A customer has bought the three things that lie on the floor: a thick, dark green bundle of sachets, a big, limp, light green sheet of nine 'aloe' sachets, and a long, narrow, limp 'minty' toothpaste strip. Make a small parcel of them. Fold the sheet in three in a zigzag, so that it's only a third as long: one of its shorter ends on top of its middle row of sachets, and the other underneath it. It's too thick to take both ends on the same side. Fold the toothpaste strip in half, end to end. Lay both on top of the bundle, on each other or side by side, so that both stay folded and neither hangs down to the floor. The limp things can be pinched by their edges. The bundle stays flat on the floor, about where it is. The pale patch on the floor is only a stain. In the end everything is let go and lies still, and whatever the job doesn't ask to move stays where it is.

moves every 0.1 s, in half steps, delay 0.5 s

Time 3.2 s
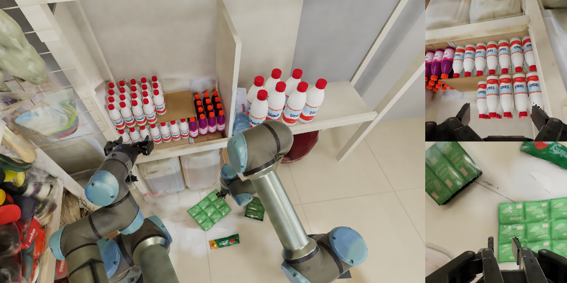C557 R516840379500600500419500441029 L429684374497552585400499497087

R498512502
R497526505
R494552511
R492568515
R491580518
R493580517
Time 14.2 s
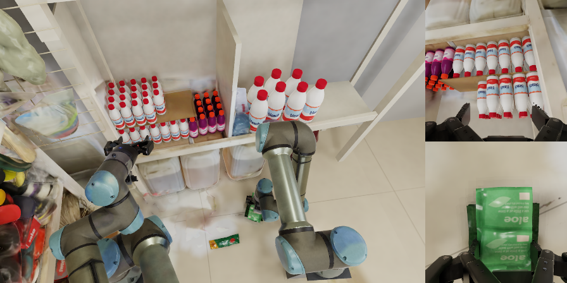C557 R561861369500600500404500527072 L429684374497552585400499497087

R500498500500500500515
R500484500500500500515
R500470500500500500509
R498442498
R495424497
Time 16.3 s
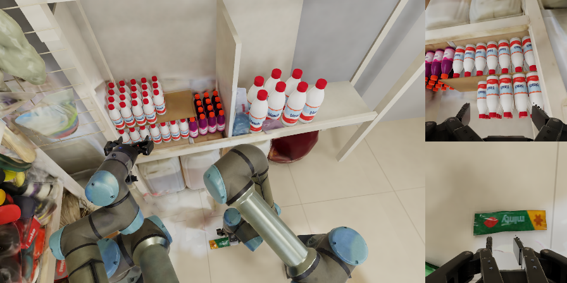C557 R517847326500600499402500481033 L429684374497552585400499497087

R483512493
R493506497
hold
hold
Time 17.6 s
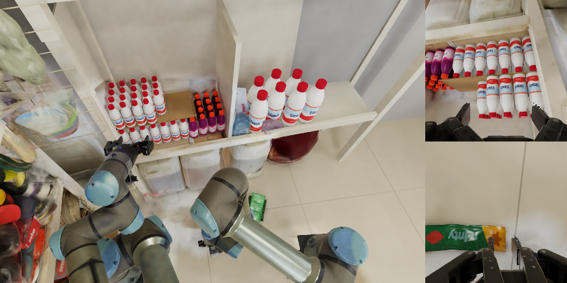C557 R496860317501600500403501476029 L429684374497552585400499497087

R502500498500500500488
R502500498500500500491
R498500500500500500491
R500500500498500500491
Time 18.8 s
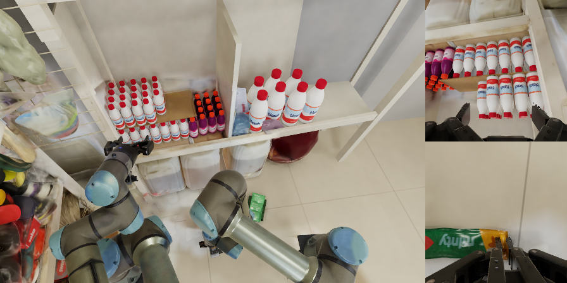C557 R496866318500600500403500476009 L429684374497552585400499497087

R537378526502484500491
R555374540502476500491
R563372549502470502491
R576380557500464502491
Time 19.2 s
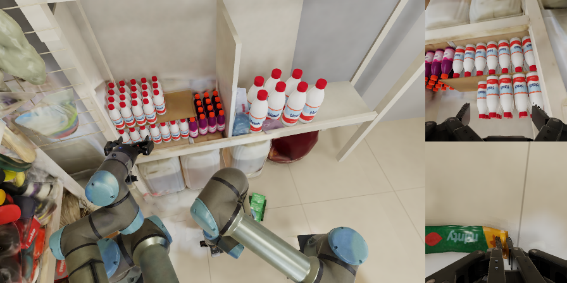C557 R497856318500600499403500475009 L429684374497552585400499497087

R580386558500460502491
R592404566500448502491
R602416569500440502491
R611432575502434502491
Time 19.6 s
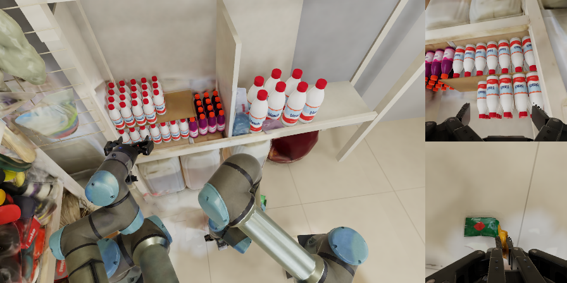C557 R506834324500600500407501463009 L429684374497552585400499497087

R614438577502434502491
R609458574502440502491
R602474569500448502491
R595494562500458502491
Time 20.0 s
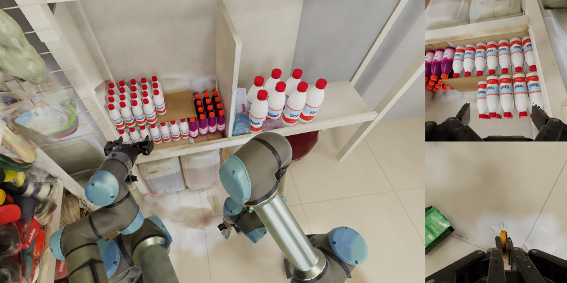C557 R520817333499600500420500440009 L429684374497552585400499497087

R591500562500462502491
R570504545500472502491
R550504532500480500491
R522502513500490500491
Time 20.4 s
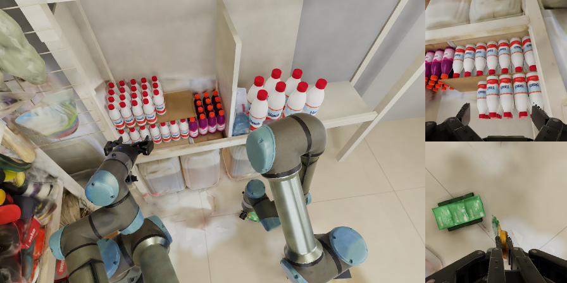C557 R541808347498600501450500414009 L429684374497552585400499497087

R509502507
hold
hold
hold
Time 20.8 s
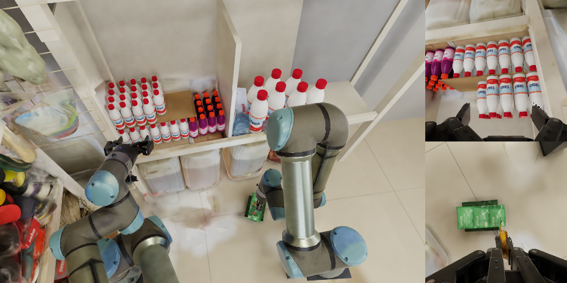C557 R556807357497600501470500405009 L429684374497552585400499497087

hold
hold
hold
hold
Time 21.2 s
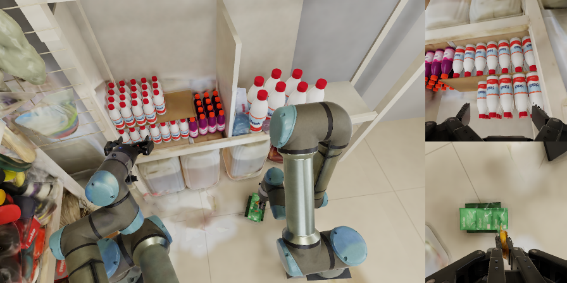C557 R558808358498600501473500404009 L429684374497552585400499497087

hold
hold
hold
hold
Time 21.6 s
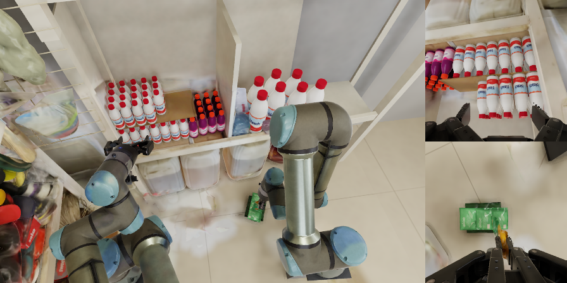C557 R558808358497600501473500404009 L429684374497552585400499497087

hold
hold
hold
hold
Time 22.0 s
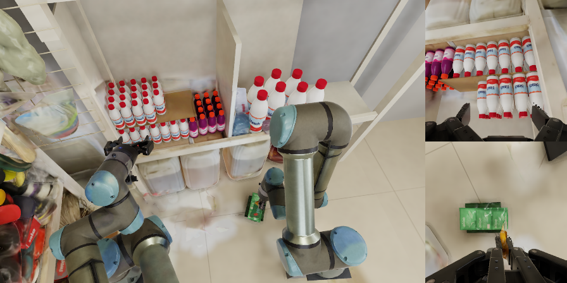C557 R558808358497600501473500404009 L429684374497552585400499497087

hold
hold
hold
hold
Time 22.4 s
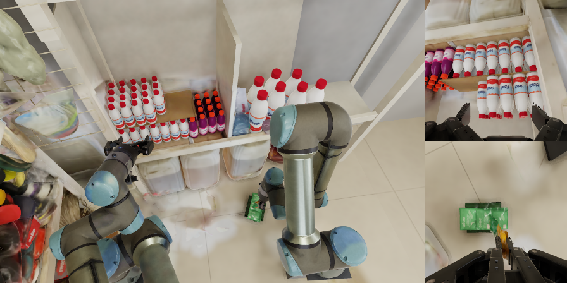C557 R558808358497600501473500404009 L429684374497552585400499497087

hold
hold
hold
hold
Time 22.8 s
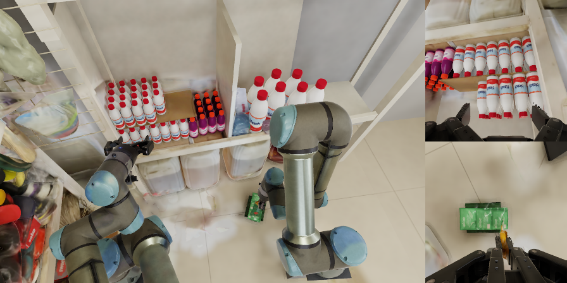C557 R558808358497600501473500404009 L429684374497552585400499497087

hold
hold
hold
hold
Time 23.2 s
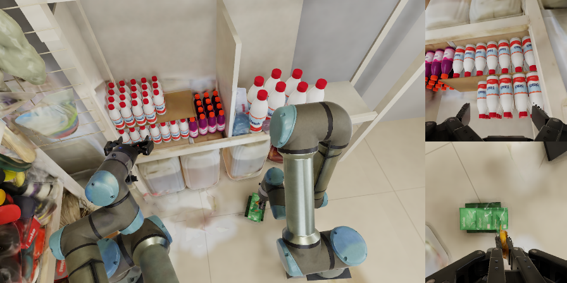C557 R558808358497600501473500404009 L429684374497552585400499497087

hold
hold
hold
hold
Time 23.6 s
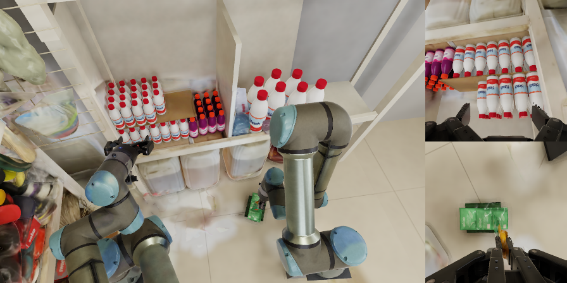C557 R558808358497600501473500404009 L429684374497552585400499497087

hold
hold
hold
hold
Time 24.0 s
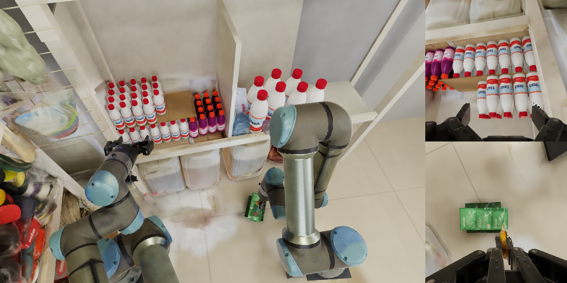C557 R558808358497600501473500404009 L429684374497552585400499497087

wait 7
R504508510
R505514517
R511528541
R515536554
R519544566
R518546564
R518552562
R518556560
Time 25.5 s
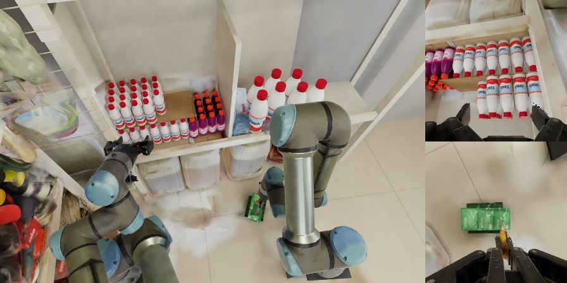C557 R559810361497600501473500404009 L429684374497552585400499497087

R517560552
R514560548
R505552515
R496542486
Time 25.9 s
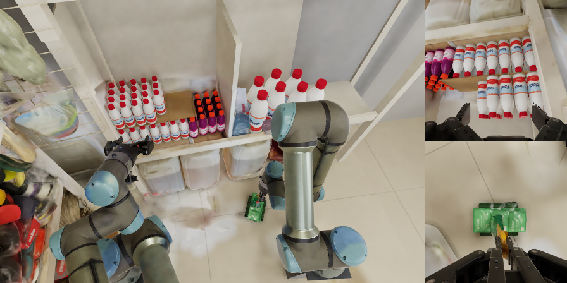C557 R562817372497600501473500404009 L429684374497552585400499497087

R486534454
R485536442
R482540436
R484544438500498500491
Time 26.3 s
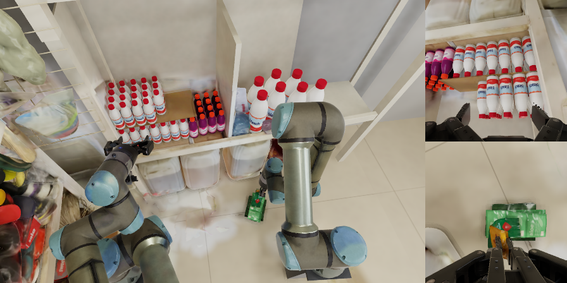C557 R564828381497600501473500404009 L429684374497552585400499497087

R485544446
R488542453500496498491
R491540467
R492540475499498496491
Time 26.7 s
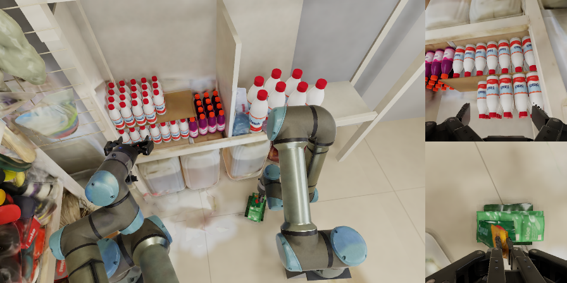C557 R562835374497600501473500404009 L429684374497552585400499497087

R495536483
R495532485499498496491
R499518492
R499508496
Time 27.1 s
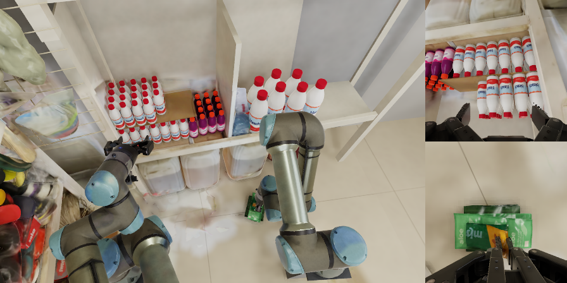C557 R560842365498600501474500403009 L429684374497552585400499497087

hold
hold
hold
hold
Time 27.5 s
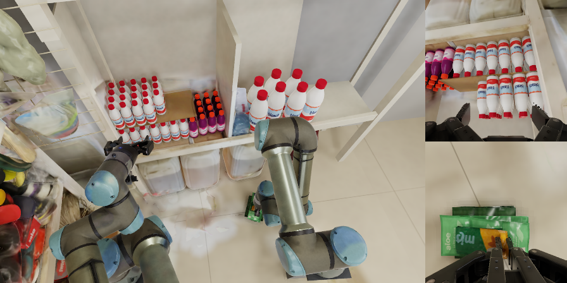C557 R559849361500600500476500403009 L429684374497552585400499497087

hold
R500498498500500500526
R500498498498500500526
R500490498498500500531
R500480498500500500520
R502458498502500500521
R503442493502500500514
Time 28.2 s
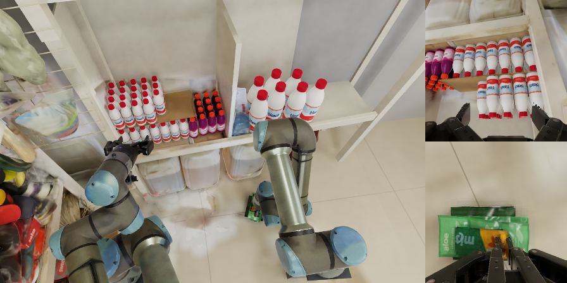C557 R559849361500600500476500403009 L429684374497552585400499497087

R503428493500500500528
R505424491500500500516
R505426493500500500528
R505430491500500500515
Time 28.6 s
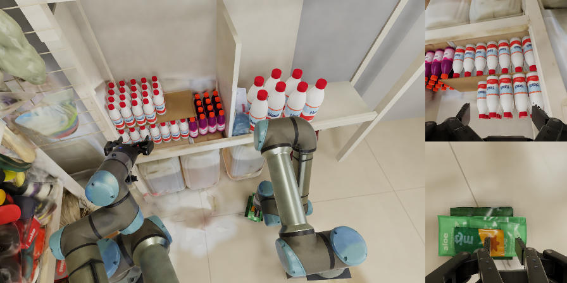C557 R559847361500600500476500403040 L429684374497552585400499497087

R503448493500500500519
R501462496500500500506
R500482500500500500505
R500490502
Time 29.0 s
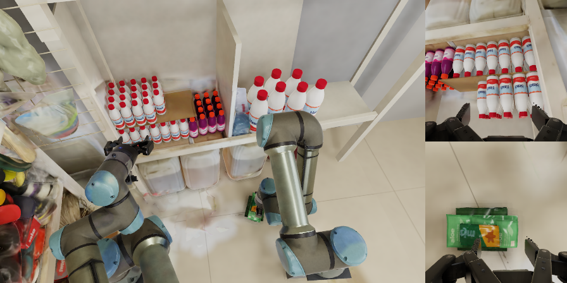C557 R560835359500600500476500403068 L429684374497552585400499497087

hold
hold
hold
hold
